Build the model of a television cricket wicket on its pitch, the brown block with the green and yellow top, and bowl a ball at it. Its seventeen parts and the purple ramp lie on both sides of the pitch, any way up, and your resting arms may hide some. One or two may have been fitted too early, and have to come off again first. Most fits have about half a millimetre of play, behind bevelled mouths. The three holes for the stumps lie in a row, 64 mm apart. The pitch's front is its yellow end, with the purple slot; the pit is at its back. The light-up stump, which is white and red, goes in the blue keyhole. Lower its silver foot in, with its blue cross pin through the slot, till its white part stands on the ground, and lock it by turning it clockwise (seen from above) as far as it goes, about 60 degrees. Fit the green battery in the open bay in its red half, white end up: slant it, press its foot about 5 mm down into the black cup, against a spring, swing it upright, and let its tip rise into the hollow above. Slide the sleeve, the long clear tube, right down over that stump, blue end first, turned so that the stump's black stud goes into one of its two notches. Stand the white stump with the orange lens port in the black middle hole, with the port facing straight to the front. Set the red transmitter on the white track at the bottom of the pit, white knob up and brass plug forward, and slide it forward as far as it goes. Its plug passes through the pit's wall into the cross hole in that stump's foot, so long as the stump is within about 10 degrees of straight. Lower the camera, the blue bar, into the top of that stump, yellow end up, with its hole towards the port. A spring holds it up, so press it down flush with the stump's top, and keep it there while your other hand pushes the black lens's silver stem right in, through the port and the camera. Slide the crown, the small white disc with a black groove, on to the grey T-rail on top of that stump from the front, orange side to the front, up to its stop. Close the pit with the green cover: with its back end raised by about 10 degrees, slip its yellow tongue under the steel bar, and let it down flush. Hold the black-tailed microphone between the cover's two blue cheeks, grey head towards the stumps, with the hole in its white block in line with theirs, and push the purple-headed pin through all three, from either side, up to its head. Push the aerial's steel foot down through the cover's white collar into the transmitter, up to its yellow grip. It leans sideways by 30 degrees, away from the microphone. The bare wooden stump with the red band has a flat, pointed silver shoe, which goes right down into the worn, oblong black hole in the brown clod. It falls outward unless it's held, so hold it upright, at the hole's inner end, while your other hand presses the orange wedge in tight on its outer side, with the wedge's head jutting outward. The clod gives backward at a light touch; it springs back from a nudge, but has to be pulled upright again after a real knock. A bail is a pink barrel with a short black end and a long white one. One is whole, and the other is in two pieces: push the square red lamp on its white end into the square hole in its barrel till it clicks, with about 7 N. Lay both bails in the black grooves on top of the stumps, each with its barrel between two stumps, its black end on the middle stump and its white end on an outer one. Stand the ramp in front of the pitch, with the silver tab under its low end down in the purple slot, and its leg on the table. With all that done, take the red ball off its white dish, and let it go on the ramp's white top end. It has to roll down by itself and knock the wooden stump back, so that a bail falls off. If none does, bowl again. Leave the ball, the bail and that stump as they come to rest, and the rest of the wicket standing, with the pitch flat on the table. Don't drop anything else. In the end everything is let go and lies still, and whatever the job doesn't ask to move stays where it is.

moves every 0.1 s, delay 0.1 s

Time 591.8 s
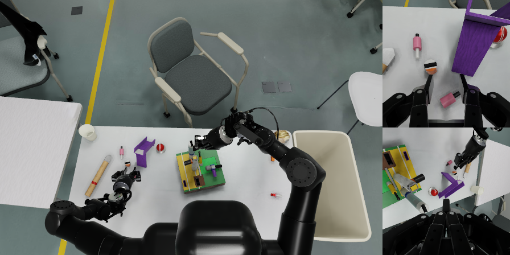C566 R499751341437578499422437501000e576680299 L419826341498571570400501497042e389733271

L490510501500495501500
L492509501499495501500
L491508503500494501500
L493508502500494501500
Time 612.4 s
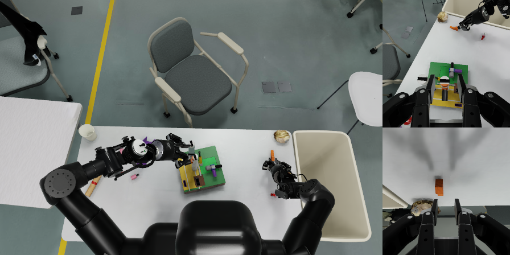C566 R600828354505573568400501507029e602724288 L495751339565572525467498594037e405683290

L497502502
L497502502
L497501502
L497501502
L497501502
L497501502
L497501502
L498501502
L498501502
L499501501
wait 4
R506508498
R511515496
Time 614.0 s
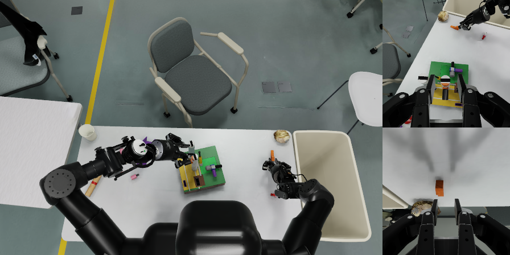C566 R601829354506573568400501507029e602725288 L495751339565572525466498594037e405683290

R508513496500500501500
R502510502
R501509507
R499509507
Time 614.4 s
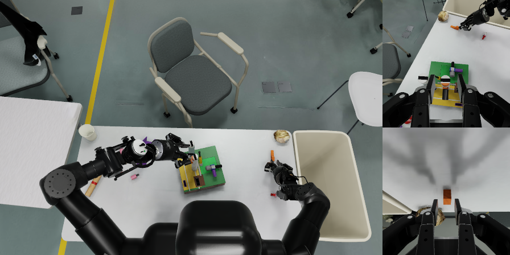C566 R604834354506573568400501507029e600730286 L495751339565572525466498594037e405683290

R499507506
R498505504
R499505504
R499505505
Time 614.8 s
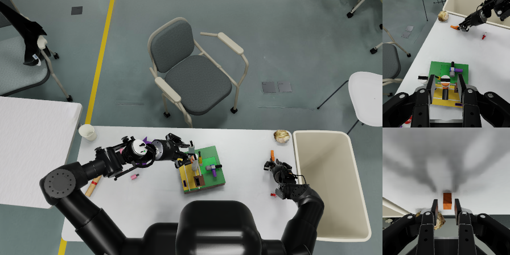C566 R604837356506573568400501507029e598734286 L495751339565572525466498594037e405683290

R499505505
R499504505
R498503502500500500471
R498501501500500500471
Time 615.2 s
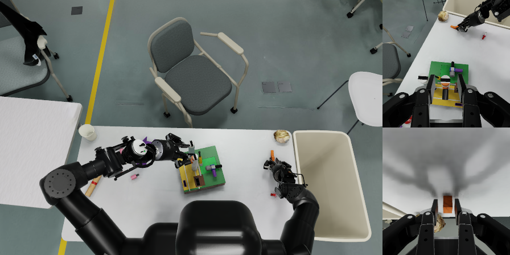C566 R604838358506573568400501507023e595737285 L495751339565572525466498594037e405683290

R499500500500500501484
R500500500500500501488
R500500500500500500487
R500500500500500500487
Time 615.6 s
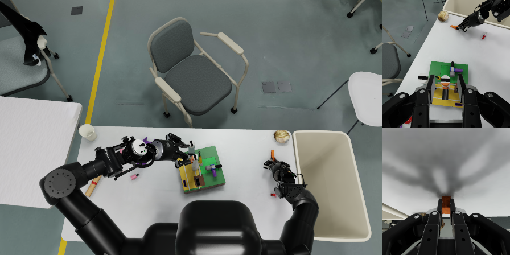C566 R604839358505573568400500507014e596736285 L495751339565572525466498594037e405683290

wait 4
R499487500
R500475500
R497466498507500499490
R492466493513501498490
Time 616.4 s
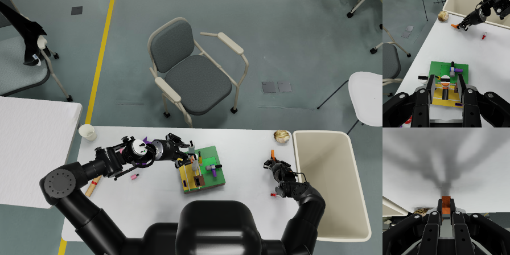C566 R603830358506570571400501507014e599731287 L495751339565572525466498594037e405683290

R483479479511501499490
R480487474510502500490
R478492471509502500490e516513478
R487497481504501500490e517514476
